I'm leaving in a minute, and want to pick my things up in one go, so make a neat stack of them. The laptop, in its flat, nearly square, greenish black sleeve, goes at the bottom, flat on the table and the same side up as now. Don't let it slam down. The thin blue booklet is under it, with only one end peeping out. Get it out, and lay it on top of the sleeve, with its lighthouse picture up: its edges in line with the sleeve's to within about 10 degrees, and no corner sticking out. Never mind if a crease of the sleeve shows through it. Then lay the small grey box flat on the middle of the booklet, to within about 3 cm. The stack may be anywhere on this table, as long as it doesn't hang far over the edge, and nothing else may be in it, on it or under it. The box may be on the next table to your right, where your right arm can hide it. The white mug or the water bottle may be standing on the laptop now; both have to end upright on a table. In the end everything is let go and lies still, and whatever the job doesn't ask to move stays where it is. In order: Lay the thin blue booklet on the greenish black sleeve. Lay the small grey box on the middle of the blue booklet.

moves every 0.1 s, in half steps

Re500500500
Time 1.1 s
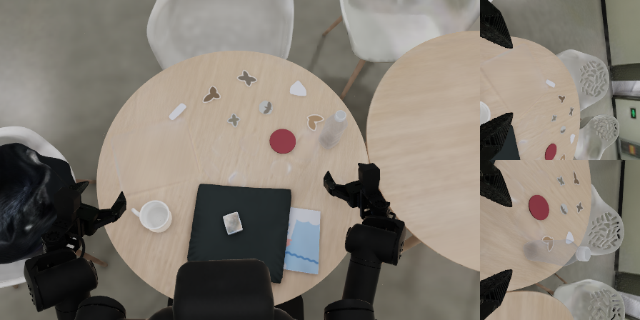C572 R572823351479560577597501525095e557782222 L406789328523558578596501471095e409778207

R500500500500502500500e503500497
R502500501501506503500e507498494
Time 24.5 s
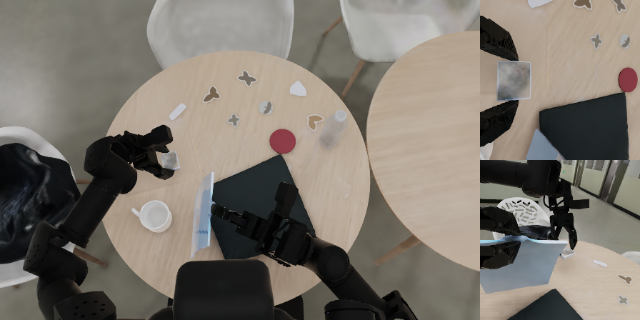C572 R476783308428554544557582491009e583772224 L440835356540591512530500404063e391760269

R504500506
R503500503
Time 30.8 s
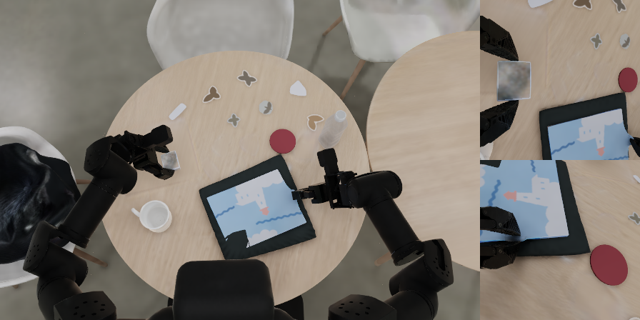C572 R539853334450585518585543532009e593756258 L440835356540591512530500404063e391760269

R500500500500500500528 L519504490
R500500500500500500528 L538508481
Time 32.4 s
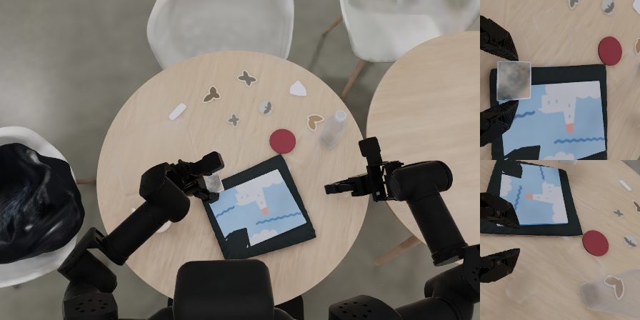C572 R565831334450585517584543532035e607740254 L475841338539591515535500406063e407772263

R552474499 L557510471
R534484501 L566512464498498499490
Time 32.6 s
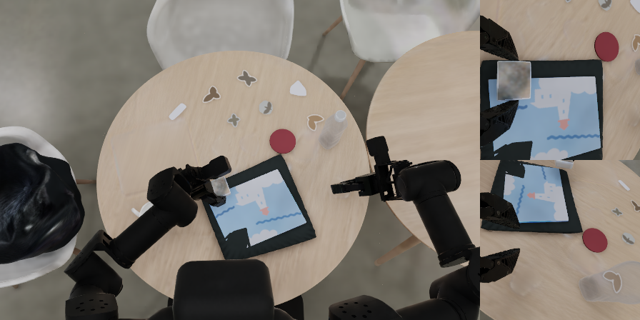C572 R569829334450585517584543532035e608738253 L481842335539591515536500407063e410774262

R516494502 L563512467
R504498501 L565510468
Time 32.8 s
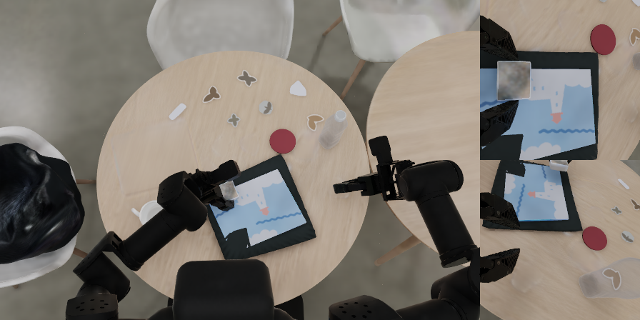C572 R570828334450585518584543532035e608737253 L488843332539591516537500407063e415775262

L563512467500498500490
R504498501 L562514464
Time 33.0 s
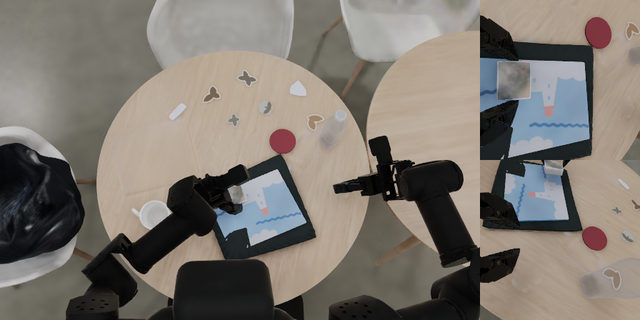C572 R570828334450585518584543532035e608737253 L494844330539591516537501407063e419777261

R504498501 L562516464500498500490
L556518466
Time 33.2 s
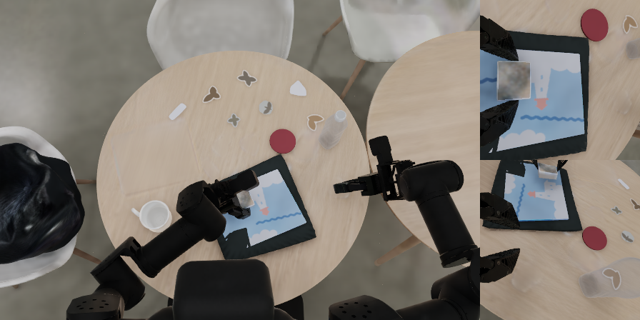C572 R570828334450585518584543532035e608737253 L500845327539590517538501407063e424778259

L549518470498498499490
L535516477
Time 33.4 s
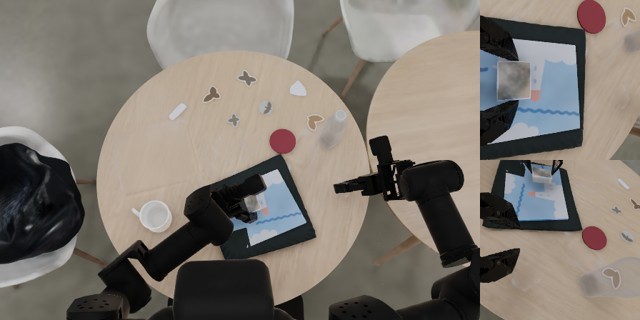C572 R570828334450585518585543532035e608737253 L505847324540590517539500408063e427779258

L520522487
L512526492
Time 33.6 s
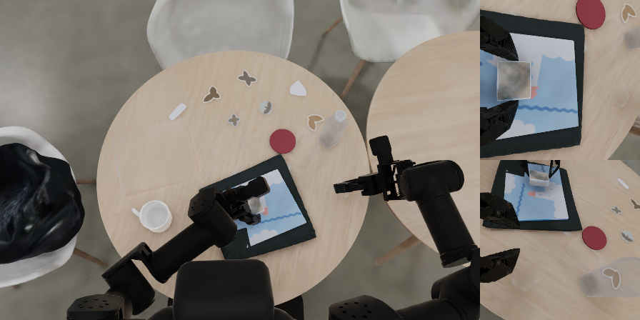C572 R570828334450585518585543532035e608737253 L506848323540590517539500408063e429779257

L507526494
L506520496
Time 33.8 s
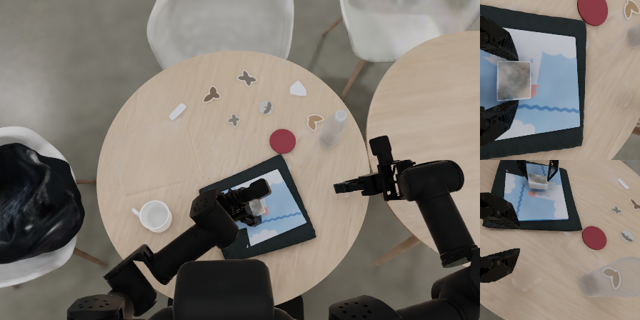C572 R570828334450585518585543532035e608737253 L507851322539590517539500408063e430780256

L503514497
L501512496e496496509
